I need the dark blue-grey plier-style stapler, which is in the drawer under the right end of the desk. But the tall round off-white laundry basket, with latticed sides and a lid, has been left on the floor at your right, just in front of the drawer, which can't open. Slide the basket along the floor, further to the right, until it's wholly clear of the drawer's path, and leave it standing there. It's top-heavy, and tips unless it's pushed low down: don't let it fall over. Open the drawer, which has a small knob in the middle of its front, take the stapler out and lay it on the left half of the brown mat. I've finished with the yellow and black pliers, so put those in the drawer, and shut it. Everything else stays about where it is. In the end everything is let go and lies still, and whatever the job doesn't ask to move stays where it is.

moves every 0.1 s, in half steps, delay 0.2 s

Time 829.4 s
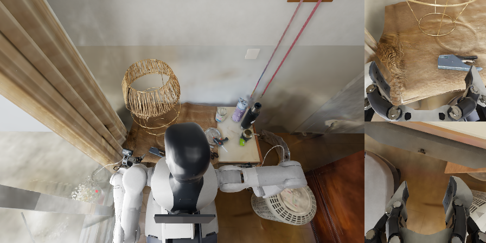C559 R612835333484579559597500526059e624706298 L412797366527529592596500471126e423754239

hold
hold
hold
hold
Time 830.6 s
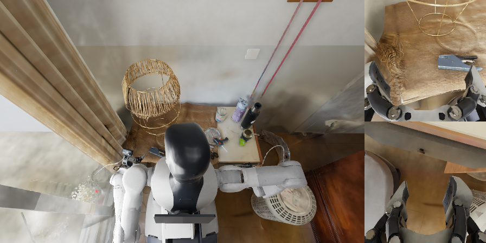C559 R612835333484579559597500526059e624706298 L412797366527529592596500471126e423754239

done
